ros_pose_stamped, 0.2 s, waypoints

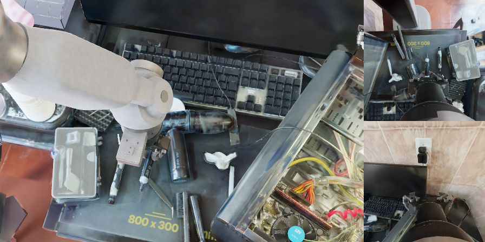R 653 -216 290, 78 11 -61, 15 -99 1, 102. L 403 187 40, 0 0 -100, 3 100 0, 17. Camera 98 54 975, 40 8 -91, 20 -98 0
right_pose: {position: {x: 0.6527, y: -0.2159, z: 0.2897}, orientation: {x: -0.896, y: -0.068, z: -0.438, w: 0.030}}
right_gripper: {position: 0.1018}
left_pose: {position: {x: 0.4025, y: 0.1866, z: 0.0396}, orientation: {x: 0.014, y: 1.000, z: -0.001, w: 0.001}}
left_gripper: {position: 0.0174}

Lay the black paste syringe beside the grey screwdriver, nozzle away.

left_pose: {position: {x: 0.4021, y: 0.1860, z: 0.0600}, orientation: {x: 0.015, y: 1.000, z: 0.001, w: 0.002}}
left_gripper: {position: 0.0000}
